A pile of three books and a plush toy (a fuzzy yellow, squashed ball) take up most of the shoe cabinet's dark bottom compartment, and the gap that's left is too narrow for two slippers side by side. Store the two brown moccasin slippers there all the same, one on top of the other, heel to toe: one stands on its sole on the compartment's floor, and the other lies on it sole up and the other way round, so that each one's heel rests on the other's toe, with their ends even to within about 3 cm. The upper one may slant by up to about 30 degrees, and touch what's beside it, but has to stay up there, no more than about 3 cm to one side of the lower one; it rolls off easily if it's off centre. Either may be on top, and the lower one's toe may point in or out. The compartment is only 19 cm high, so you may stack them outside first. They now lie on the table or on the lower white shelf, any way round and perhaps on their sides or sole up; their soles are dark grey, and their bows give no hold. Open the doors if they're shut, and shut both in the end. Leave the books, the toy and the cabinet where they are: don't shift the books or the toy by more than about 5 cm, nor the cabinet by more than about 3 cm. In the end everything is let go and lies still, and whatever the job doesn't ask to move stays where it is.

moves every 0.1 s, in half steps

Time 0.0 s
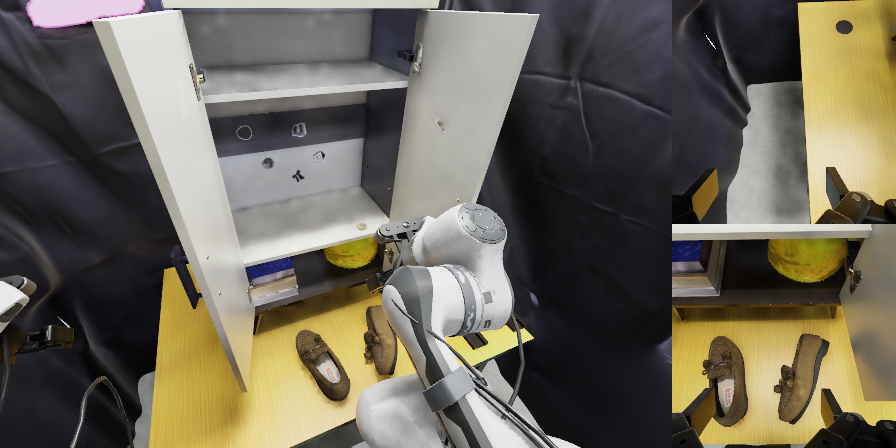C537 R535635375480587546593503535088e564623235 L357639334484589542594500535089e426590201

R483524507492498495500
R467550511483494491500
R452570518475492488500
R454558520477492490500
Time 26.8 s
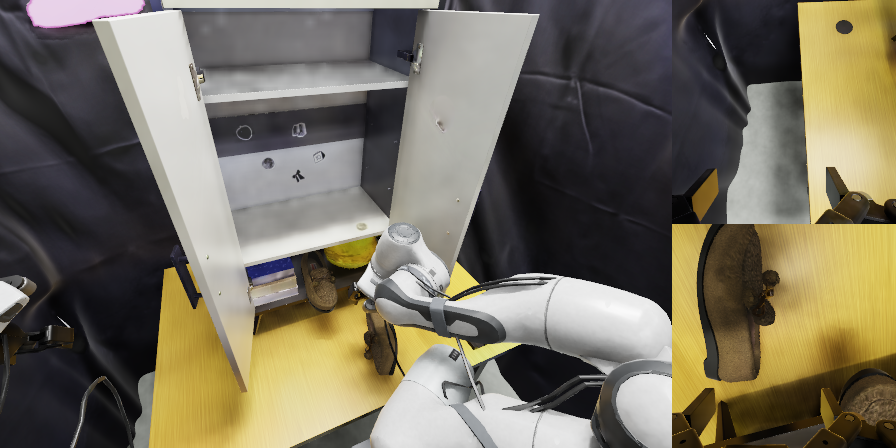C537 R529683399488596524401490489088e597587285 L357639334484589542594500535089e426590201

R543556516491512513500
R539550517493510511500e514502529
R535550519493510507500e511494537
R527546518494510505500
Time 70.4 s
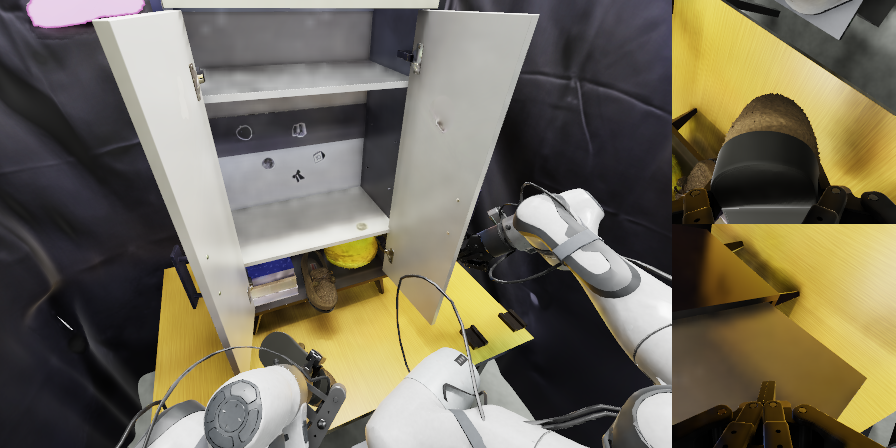C537 R585649410439575526559564451000e599596275 L489667334518585551446551433070e420589200

L498490504e551586444
L500490502e550590448
L500494502e548592454
L500496502e547592460
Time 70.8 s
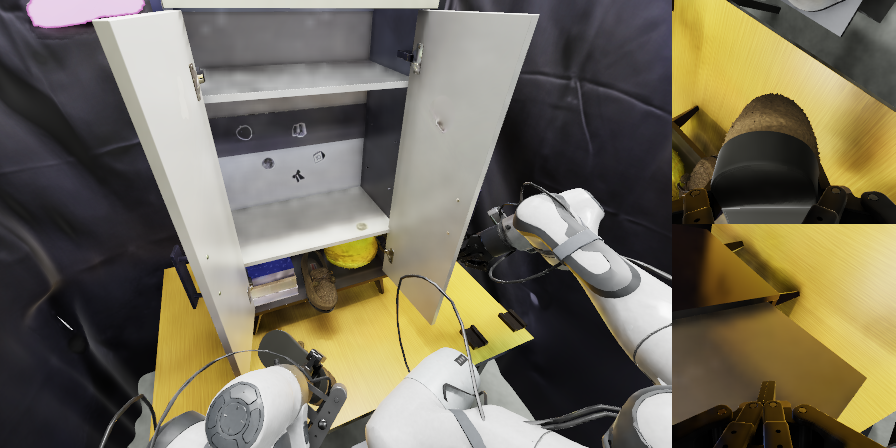C537 R585649410439575526559564451000e599596275 L489666334517584552446552434070e427601193

Le547590468
Le546590474
Le544590478
Le542590483
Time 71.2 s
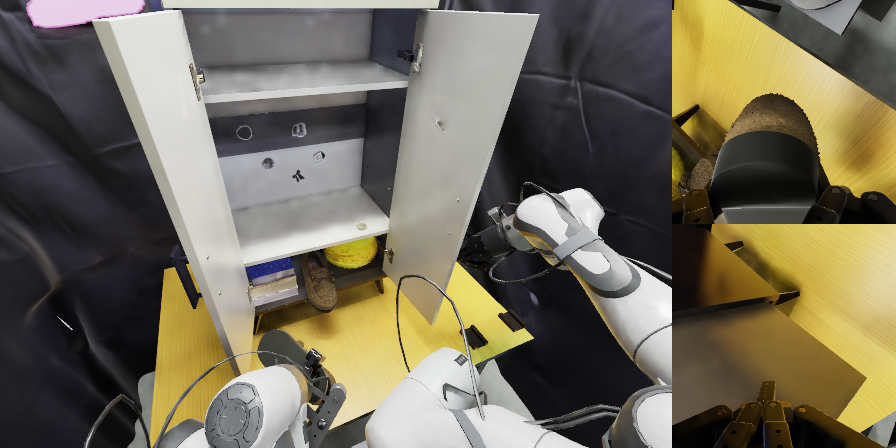C537 R585649410439575526559564451000e599596275 L488666334516584552446552434070e433613189

hold
hold
hold
L504502494
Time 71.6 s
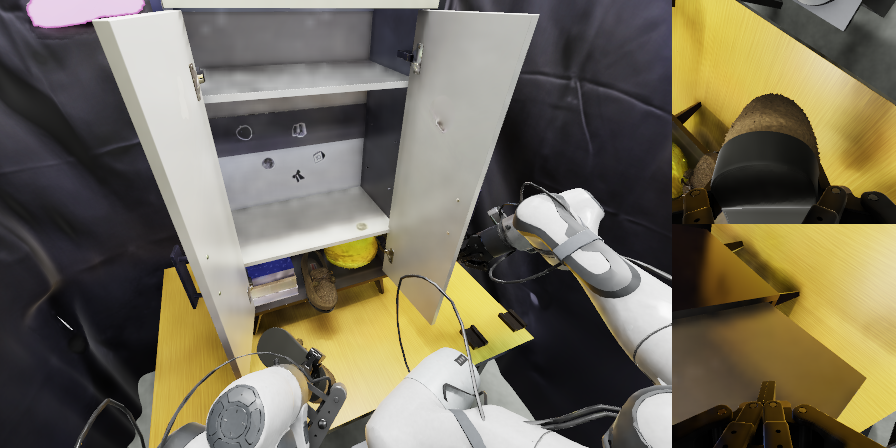C537 R585649410439575526559564451000e599596275 L488666335516583553446552434070e437622188

L504504494
L502504496
L502502498
hold
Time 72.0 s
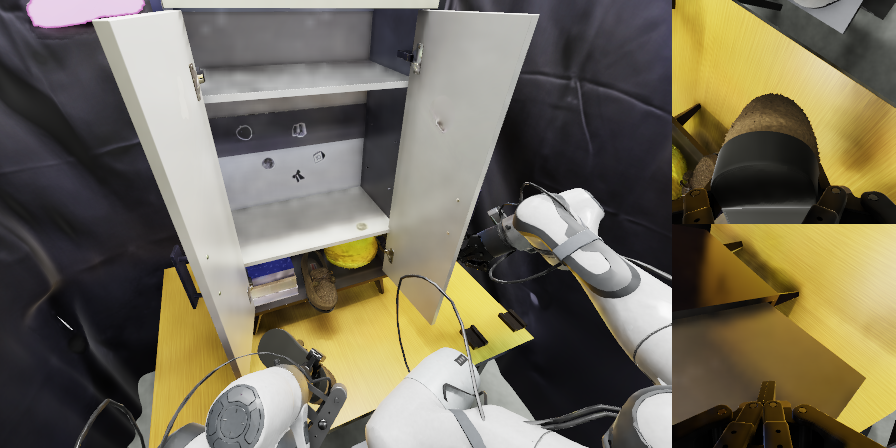C537 R585649410439575525559564451000e599596275 L489666335516583553446552434070e437622188

hold
L520502520496504504490
L543504542496510506490
L561506563495512510490
L570504578493514511490
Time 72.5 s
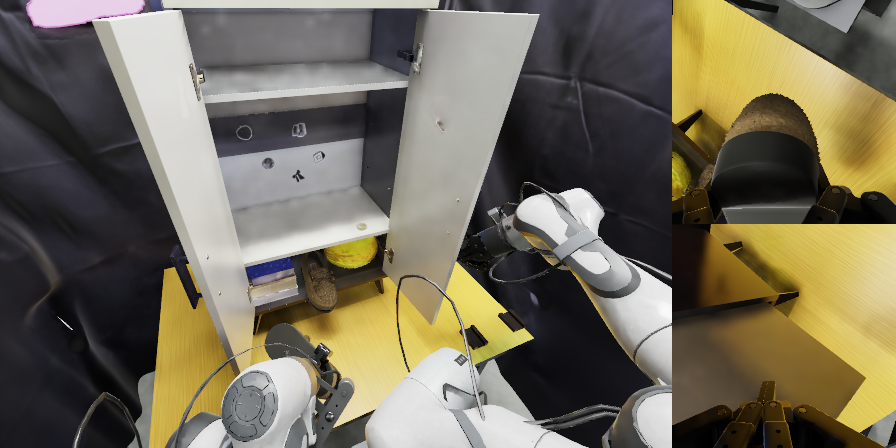C537 R585649410439575525559564451000e599596275 L493666339516584551441550436070e443619192

L575498586491516511490
L577492587491518511490
L578486581489520513490
L576482575487520515490
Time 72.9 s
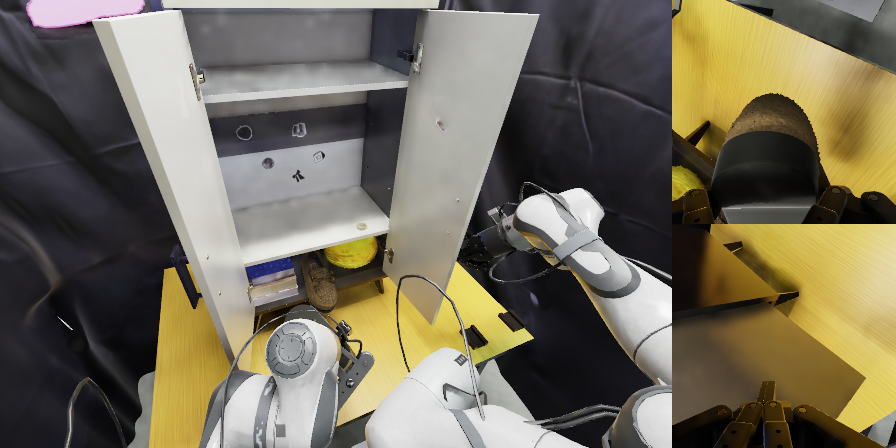C537 R585649410439575525559564451000e599596275 L503665352515587547433544440070e456613206

L574478570487520517490
L556482549489514513490
L554476547489516515490
L554472549486518519490
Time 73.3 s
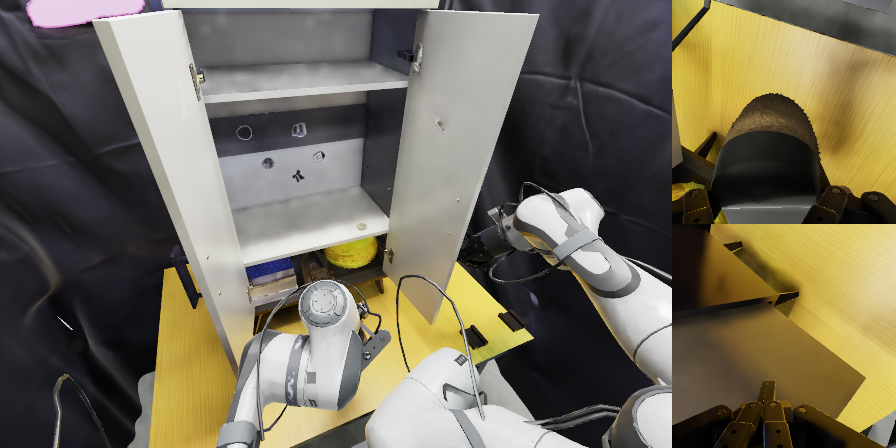C537 R585649410439575525559564451000e599596275 L511662360512590542426536444070e464608219

L562466555484520521490
L570450574480524524490
L573436586476526528490
L565414588471530530490
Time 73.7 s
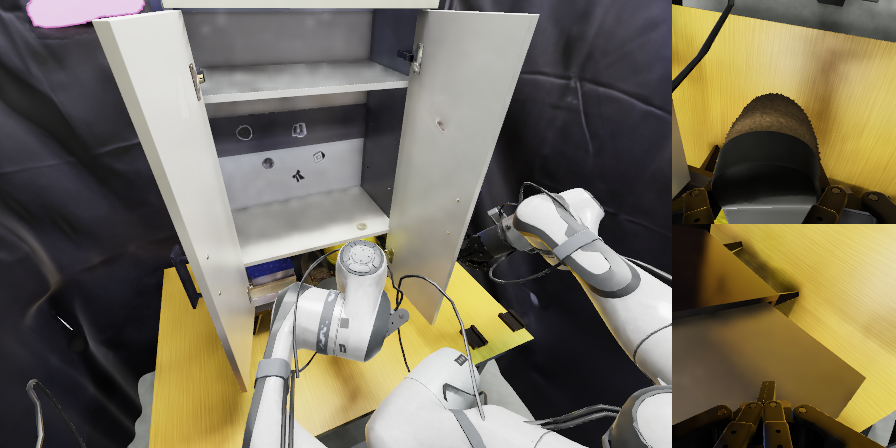C537 R585649410439575525559564451000e599596275 L518659368506594534417524449070e469605233

L557394585469532530490
L539408557478524520490
L527428532487514511490
L517454507496506506490
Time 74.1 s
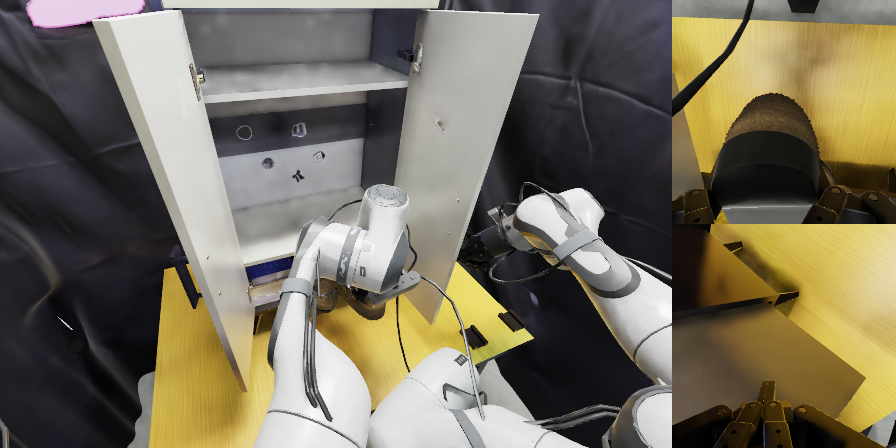C537 R585649410439575525559564451000e599596275 L523648380499598521410508458070e470601259

L515476489
L511488485
L507490487
L503490490
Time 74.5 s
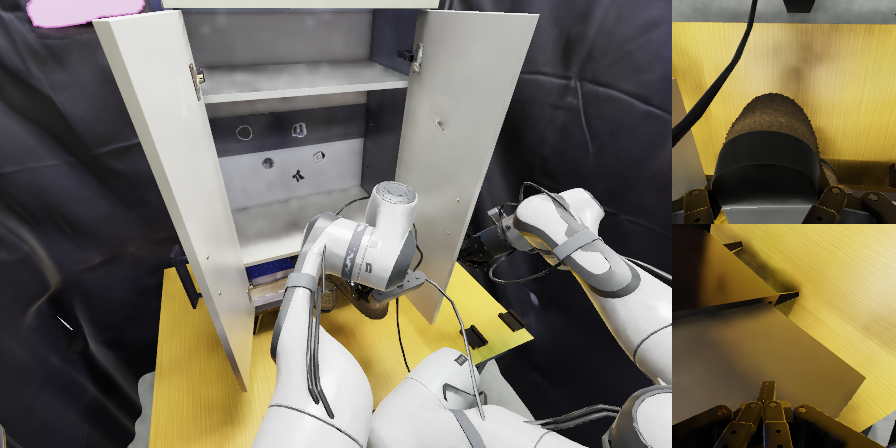C537 R585649410439575525559564451000e599596275 L525647379497598522409506460070e470600260

L500488494
L498492496
L498496498
hold
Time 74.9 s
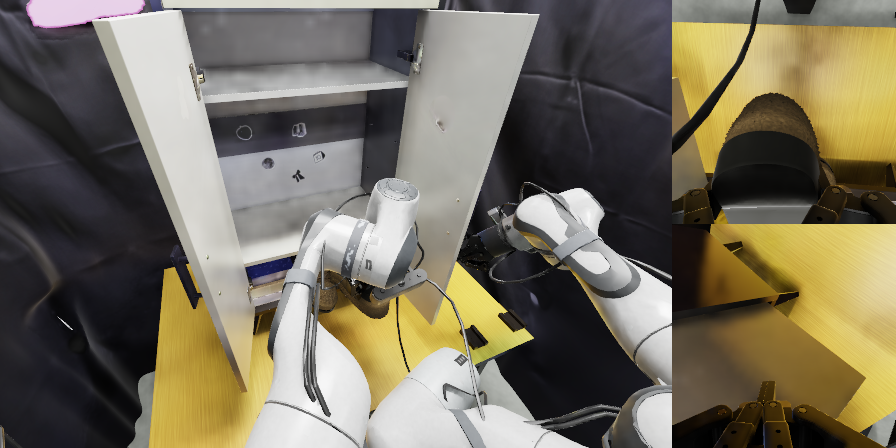C537 R585649410439575525559564451000e599596275 L525645378497598521409506459070e469599260

L500504498
L500506500
L498506500
L498504502
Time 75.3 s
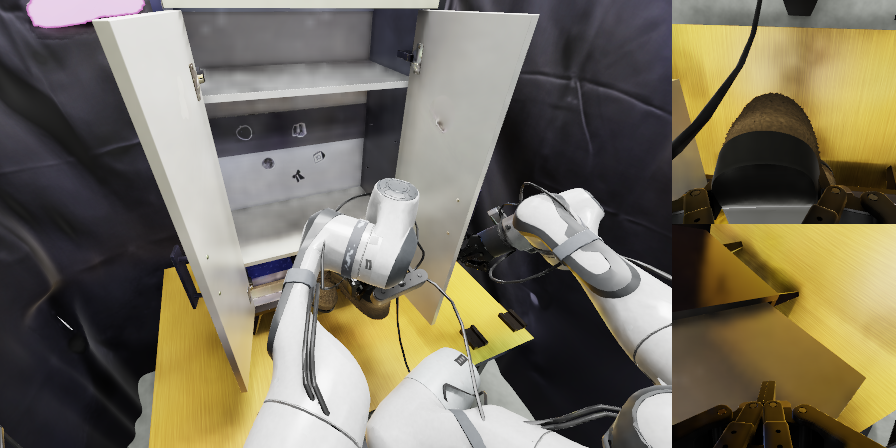C537 R585649410439575525559564451000e599596275 L525646378497598521409506459070e469598260

L496502502
L496502502
L496502502
L496502502
L482518523508504503490
L466532543516506505490
L468532546518508505490
L459540557521510508490
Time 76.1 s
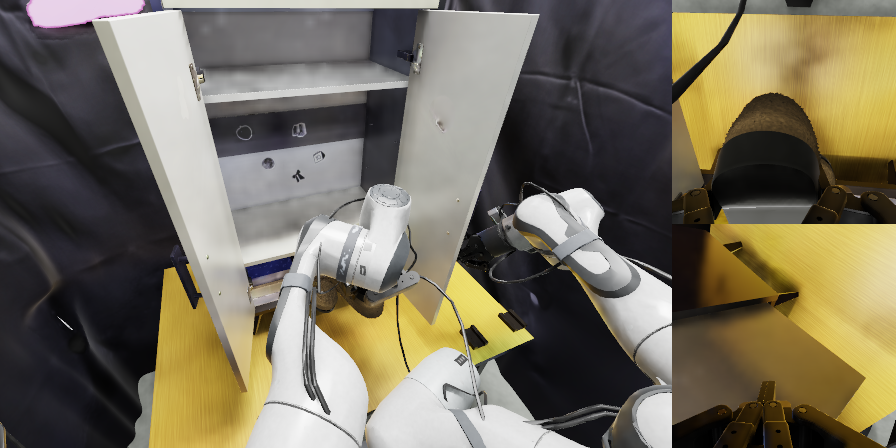C537 R585649410439575525559564451000e599596275 L522649382497597524409507460070e470599259

L457542565525512510490
L465532555521512508490
L463534563523512510490
L464534571523512508490
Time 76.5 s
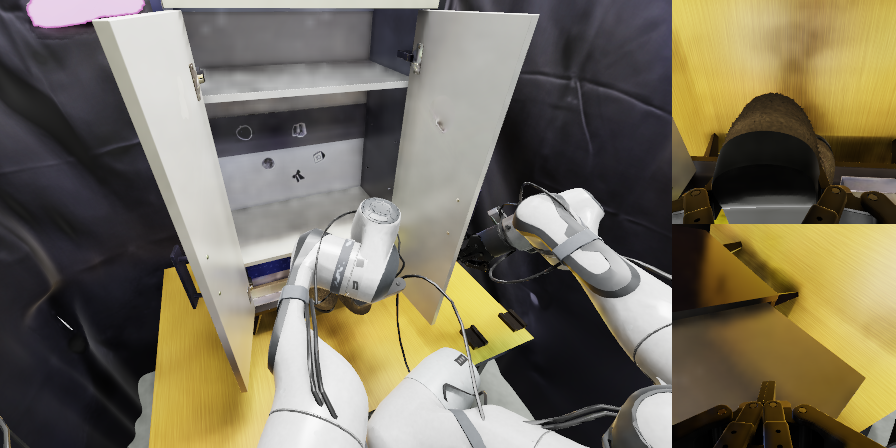C537 R585649410440575525559564451000e599596275 L516654389493594532407506464070e471602258

L473528562520512506490
L470530570522512506490
L471528582524512506490
L478520570520510504490
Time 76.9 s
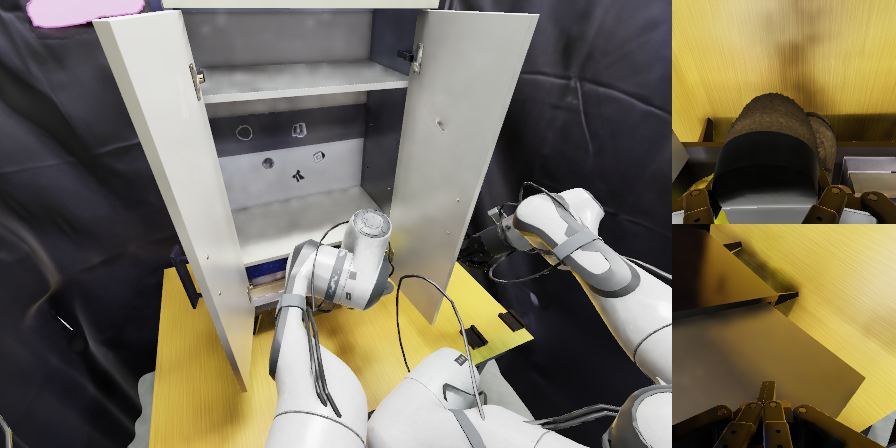C537 R585649410440575525559564451000e599596275 L511659397491591540406505468070e473605258

L475522580520512504490
L473520588522512504490e509522531
L472516598520512504490e506516545
L470514600516510503490
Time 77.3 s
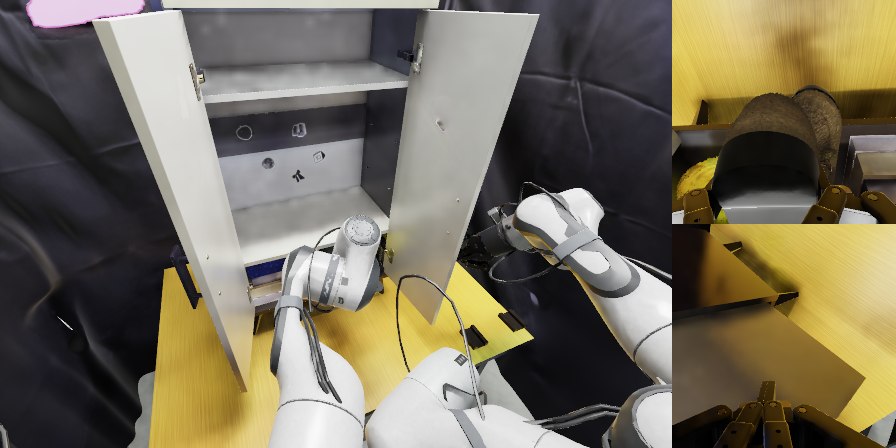C537 R585649410440575525559564451000e599596275 L506662407491588547404505472070e474607261

L472506598512508503490
L478498599508506501490
L481492583508506501490
L477494564506506499490e486488549
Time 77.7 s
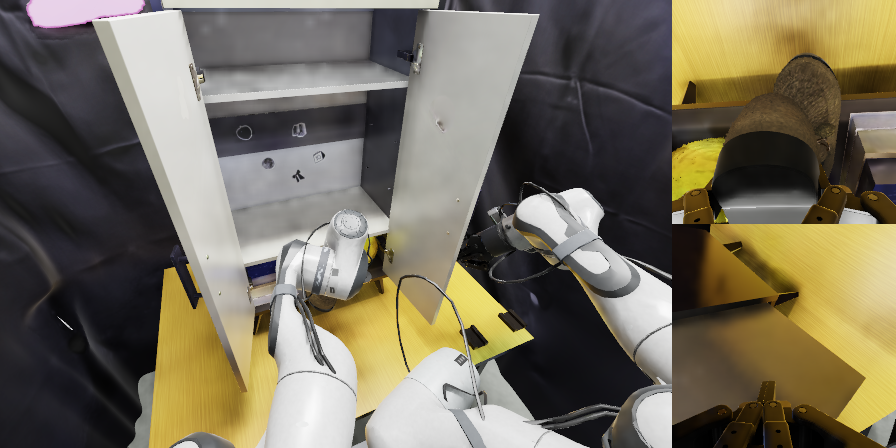C537 R585649410440575525559564451000e599596275 L501662416490586549404505472069e474608268

L473498540504506498490e484478527
L472500520502506498490
L473498506502506498490
L480494502502506498490
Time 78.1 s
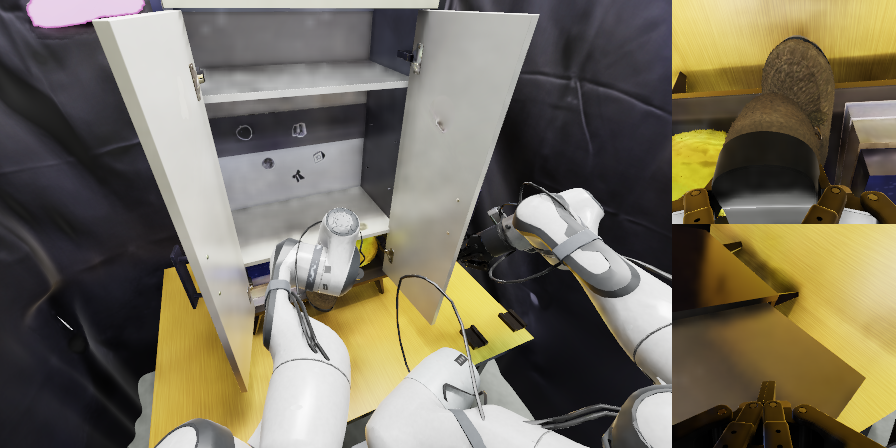C537 R585649410440575525559564451000e599596275 L497663420490586550404505472069e473607271

L482494501502506498490e476456496
L484494497502506498490e472452496
L484494495502506496490
L485492493500504494490
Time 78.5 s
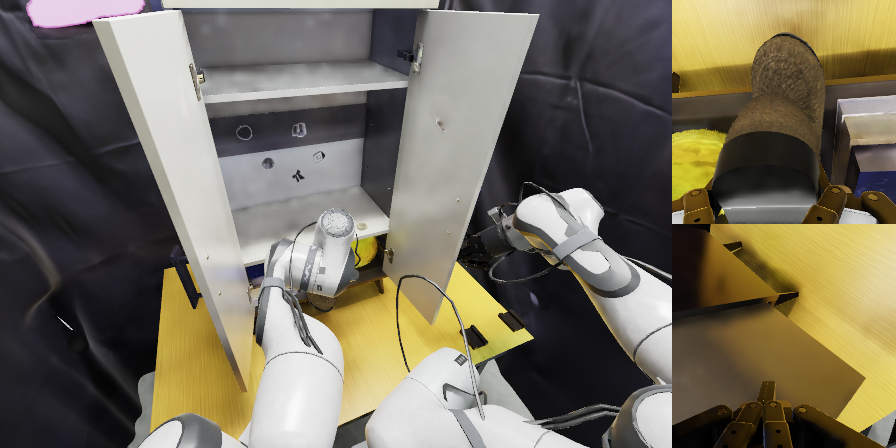C537 R585649410440575525559564451000e599596275 L494663420490585551404504474069e471603270

L483492493
L484494495e472456498
L490496499e476462500
L496496500
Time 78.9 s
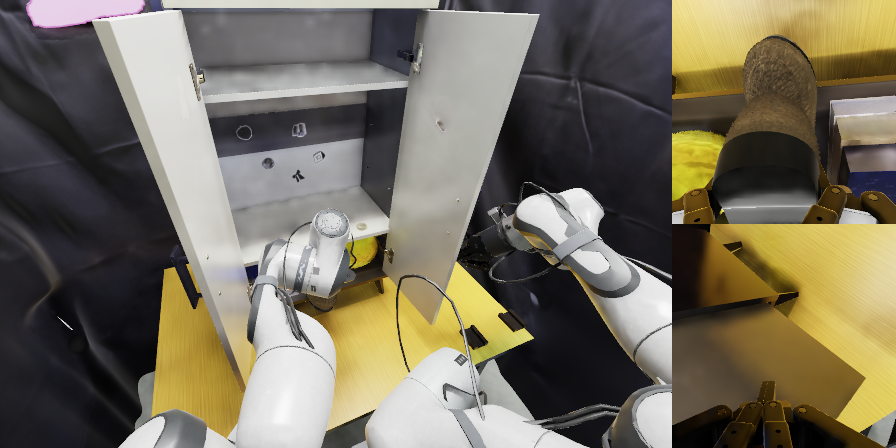C537 R585649410440575525559564451000e599596275 L492663419490586550403504474069e469599269

L500494502
L500494504
L500494506
L500496504
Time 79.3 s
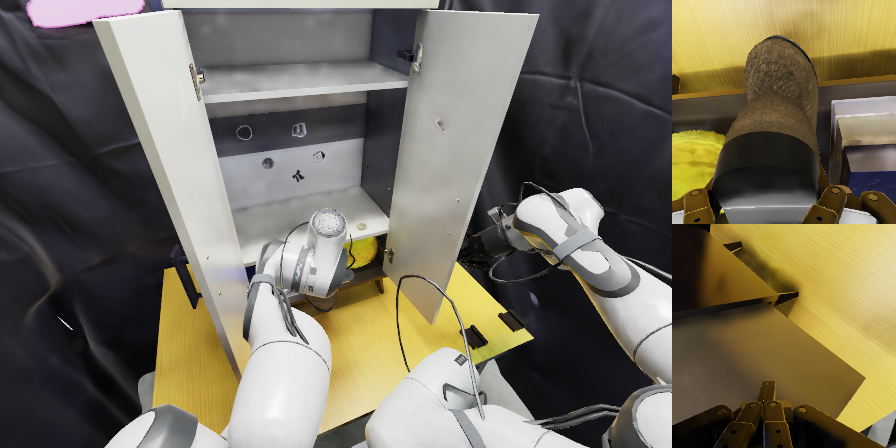C537 R585649410440575525559564451000e599596275 L492662419492586551403505475069e467597270

L500496502
hold
hold
hold
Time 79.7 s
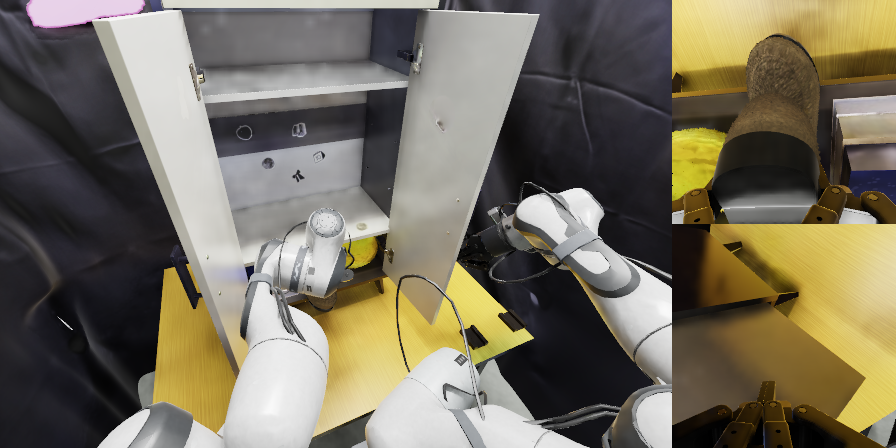C537 R585649410440575525559564451000e599596275 L492662419492586551403506475069e467596270

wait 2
L500510502
L498520502
L498520502
L498522504500498502490
L498520506e495496512
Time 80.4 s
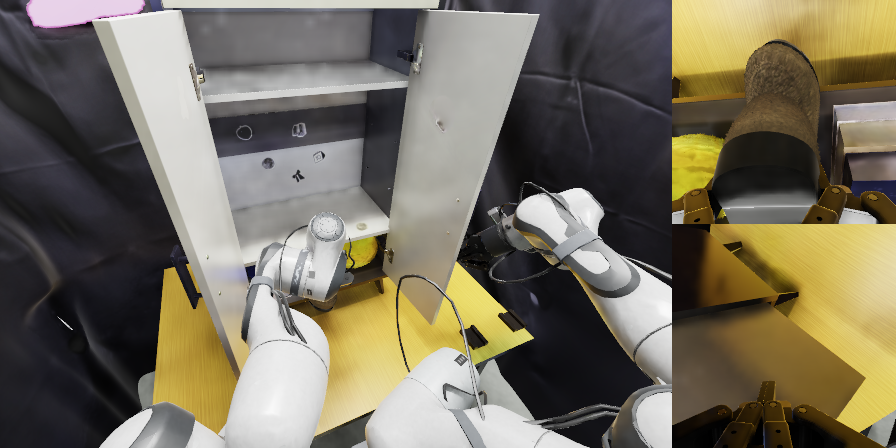C537 R585649410440575525559564451000e599596275 L492665418492586551403506475069e467597269

L497520508502496500490e493494513
L497520508
L497520508
L495518508
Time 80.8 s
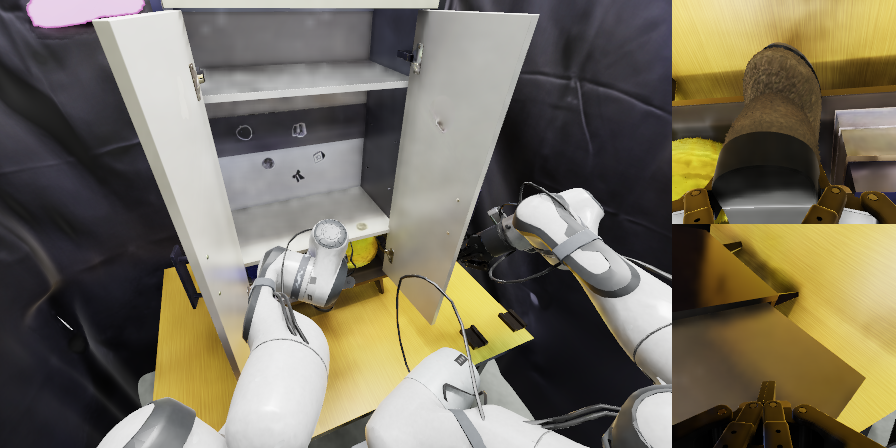C537 R585649410440575525559564451000e599596275 L492668418491585552404506474069e467596270

L495514508
L495510508
L495506508e491492515
L495504508498498500520e491492515
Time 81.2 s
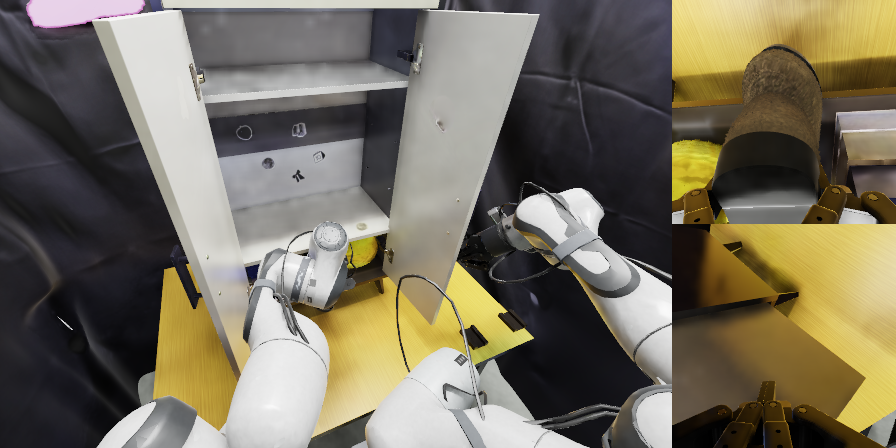C537 R585649410440575525559564451000e599596275 L492669418491585552404506474069e466596270

L493504507498498500520
L493502507498498500520
L498502506498498500512
L502504502
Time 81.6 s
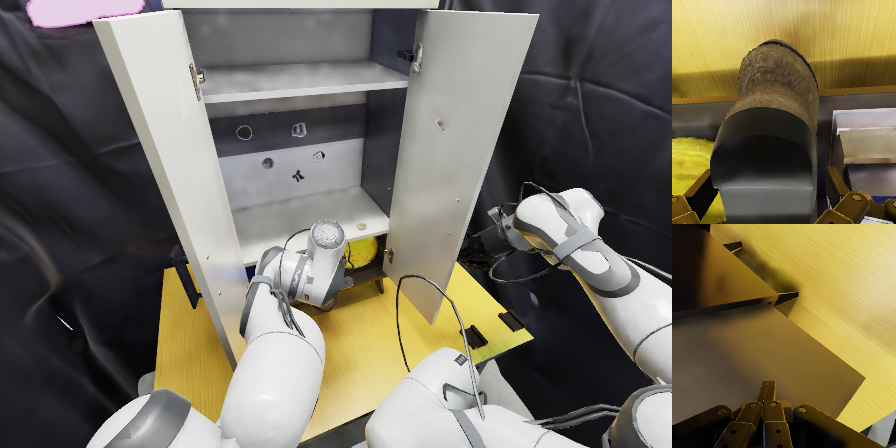C537 R585649410440575525559564451000e599596275 L491669419491585552404506473089e465595272

L506504500
L506502500
hold
hold
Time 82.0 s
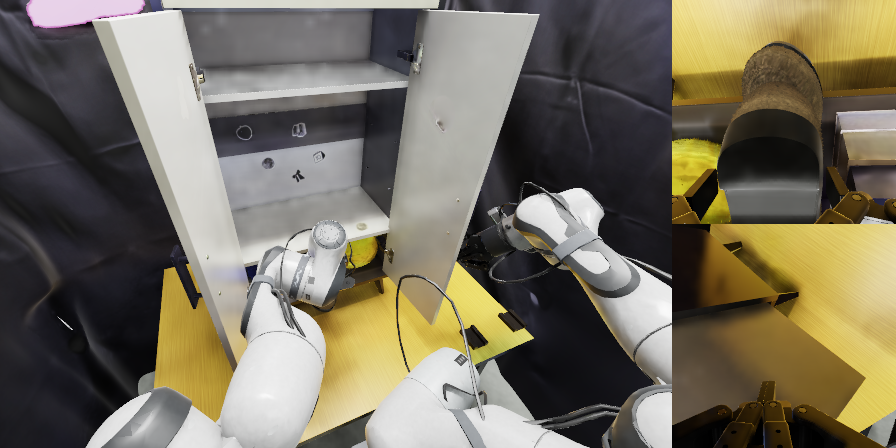C537 R585649410440575525559564451000e599596275 L492669419491585552404506473089e465595272

hold
L496502500
L496504500
L498502498
hold
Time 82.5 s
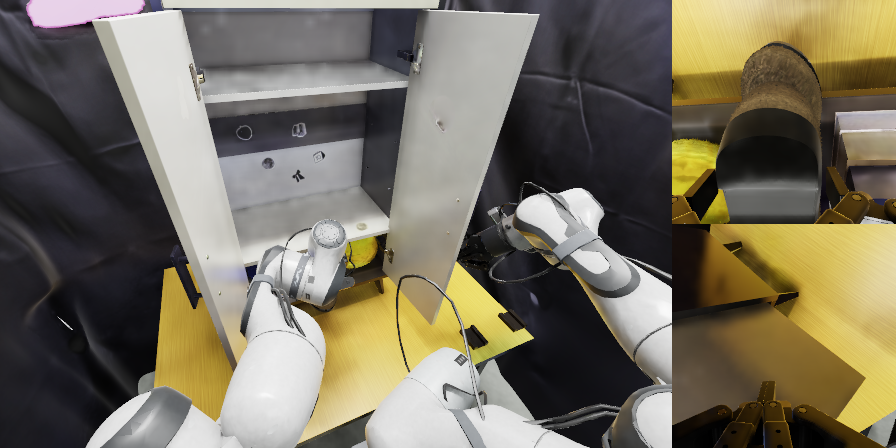C537 R585649410440575525559564451000e599596275 L492669419491586551404506473089e465595272

hold
hold
hold
hold
hold
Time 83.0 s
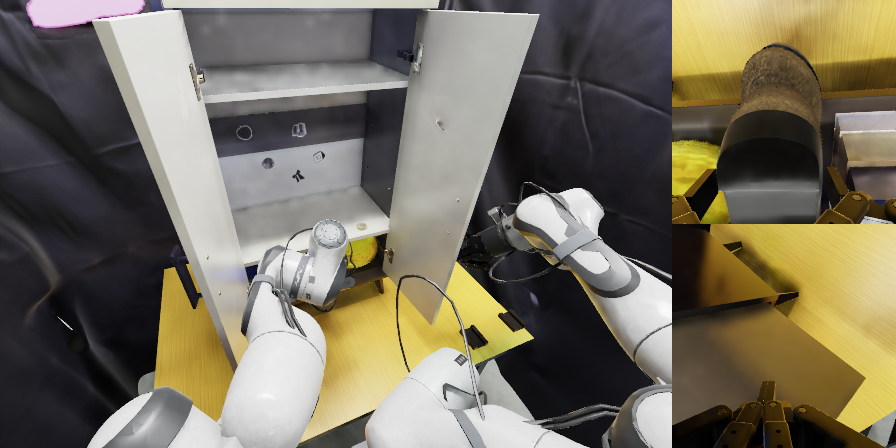C537 R585649410440575525559564451000e599596275 L492670419491586551404506473089e465595272

hold
hold
hold
hold
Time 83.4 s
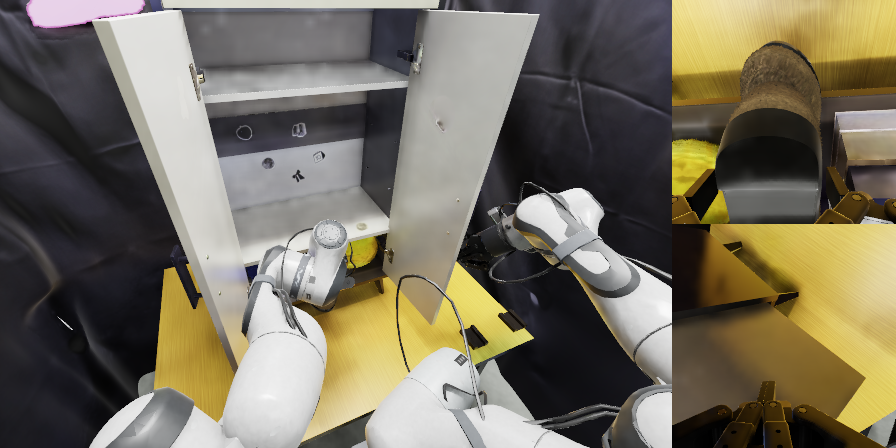C537 R585649410440575525559564451000e599596275 L492670419490585551404506473089e466596272

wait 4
L503484488
L504468478
L507454468
L509448459
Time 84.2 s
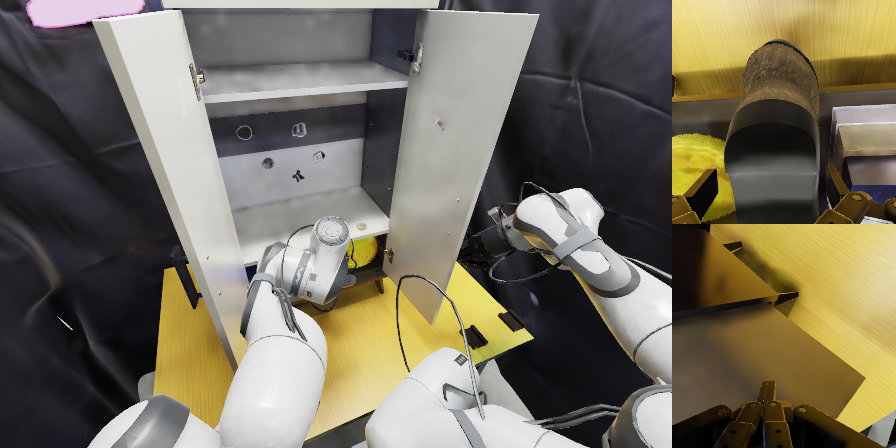C537 R585649410440575525559564451000e599596275 L492665418490585552404505472089e466595269

L515462437500500500500
L519476415502498500500
L520492403502498502500
L519514395502496504485
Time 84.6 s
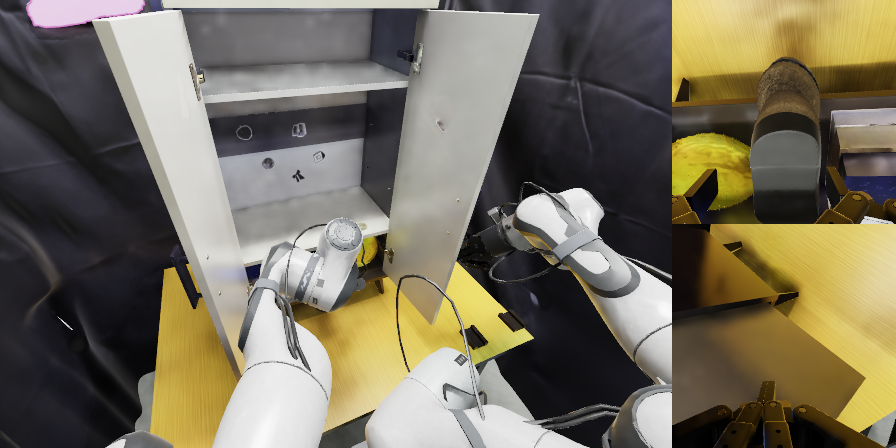C537 R585649410440575525559564451000e599596275 L497659408488584554404505472087e466594260

L515530397503494506485
L505538410505494506488
L495562437507492509476
L485582461509492511478
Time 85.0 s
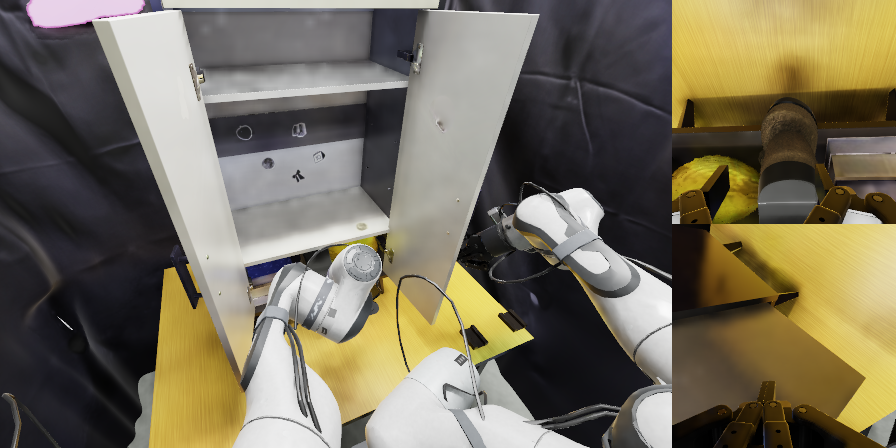C537 R585649410440575525559564451000e599596275 L502663394485583554405503469070e466596249

L480594480511492511478
L480602494511494509471
L486602501509496507481
L490592505508496503490
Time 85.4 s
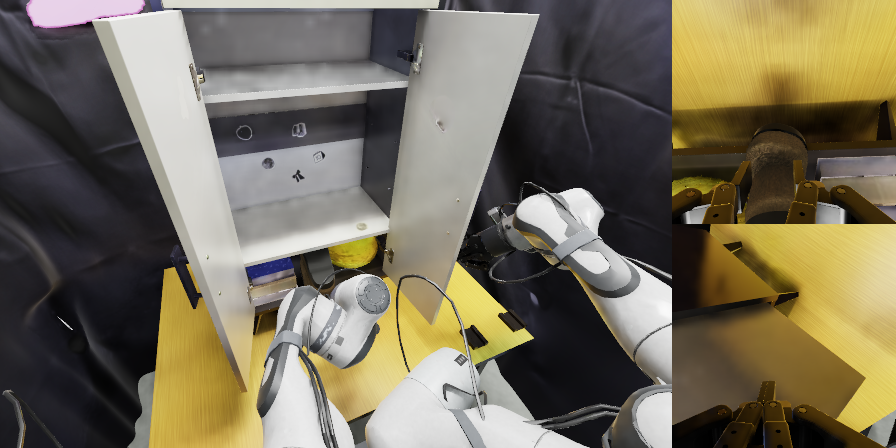C537 R585649410440575525559564451000e599596275 L500676392478580556406498466038e471602246

L491570509506498500500
L493558511
L495550512
L497548508502502494500
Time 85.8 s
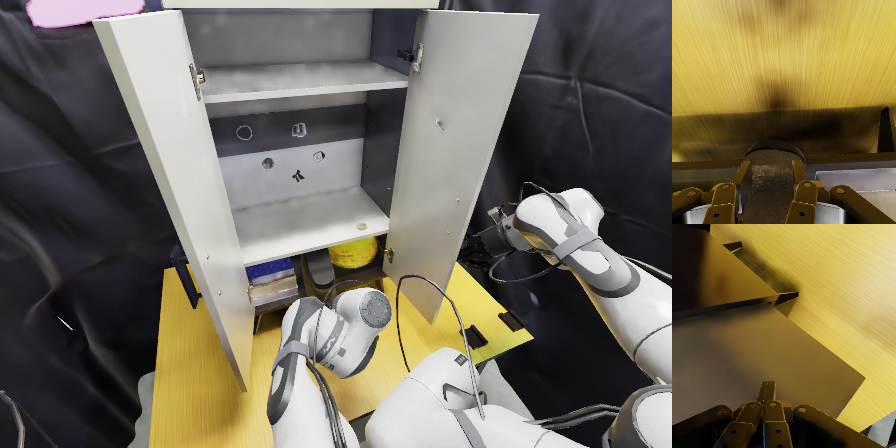C537 R585649410440575525559564451000e599596275 L499683393475578557407496464038e473607246

L497546508502502494500
L498542506502502494500
L498540506502502494500
L498538504502502494500
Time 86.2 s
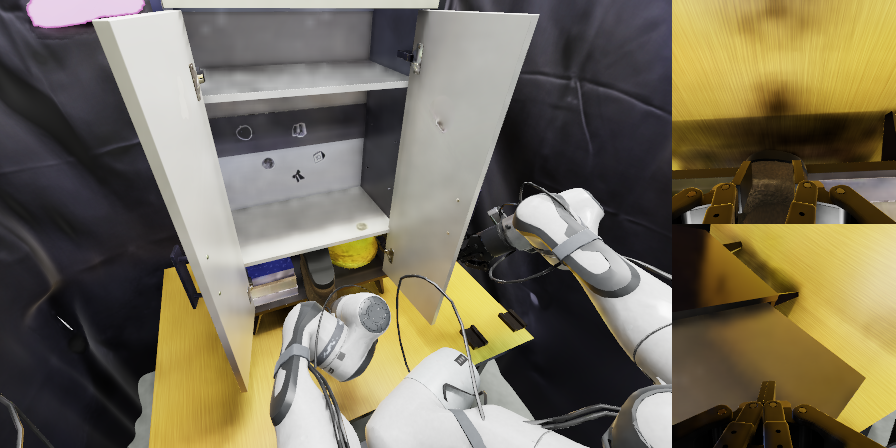C537 R585649410440575525559564451000e599596275 L499687393475578557407497464038e474609247

L498538504500502494500
L498536504500504494500
L498530504500504494500
L498522504500504494500
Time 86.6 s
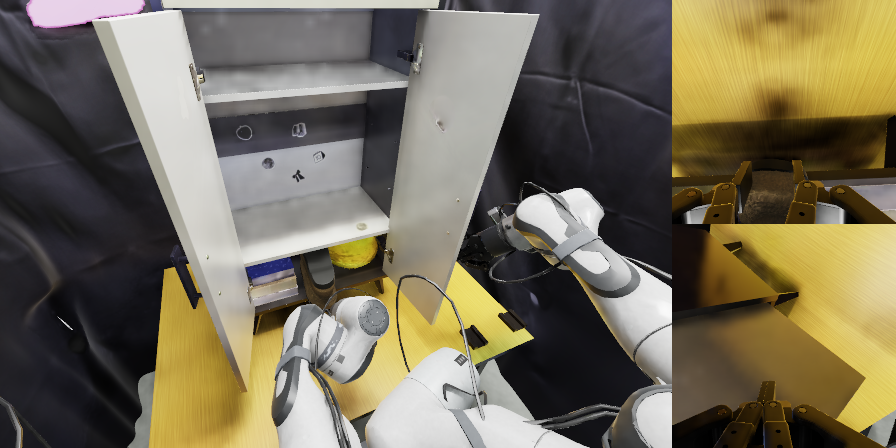C537 R585649410440575525559564451000e599596275 L499690393475578557407497464038e475610248

L498518502500502494500
L500516500500502494500
L500516500500504494500
L500516500500504494500
L498516500
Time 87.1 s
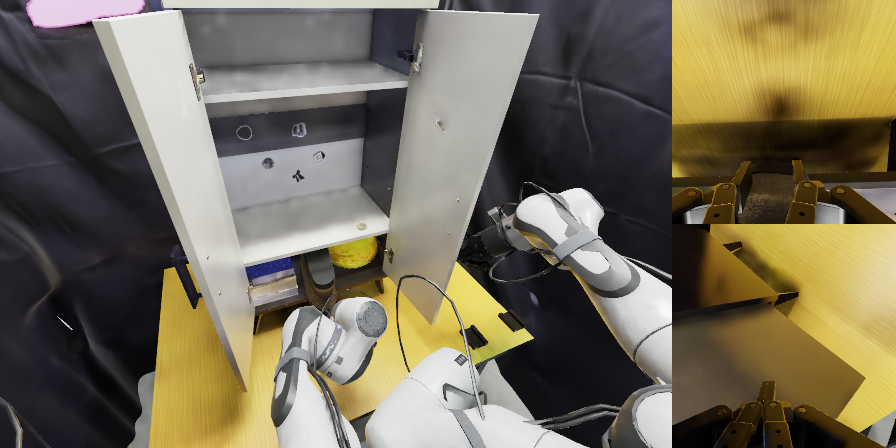C537 R585649410440575525559564451000e599596275 L499691394477578558407499464038e475610248

L498512500
L498504500
L500500498
L502498498
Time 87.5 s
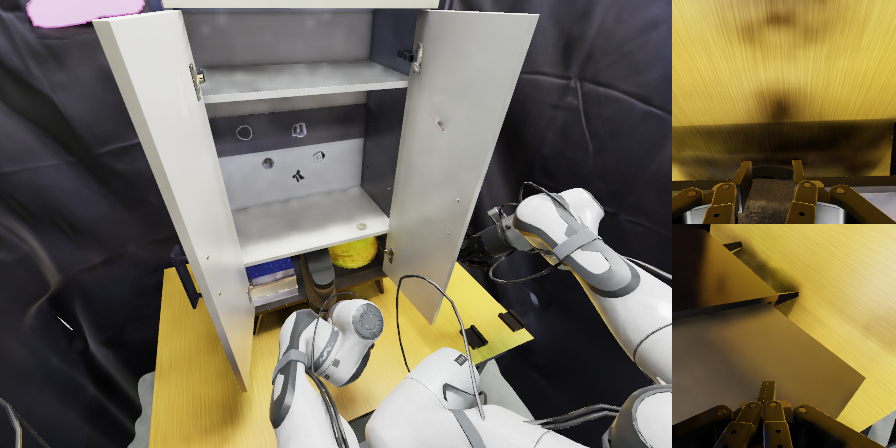C537 R585649410440575525559564451000e599596275 L499692394477578558406499465038e475610248

L504498496
L502498496
L502498496
L502498496
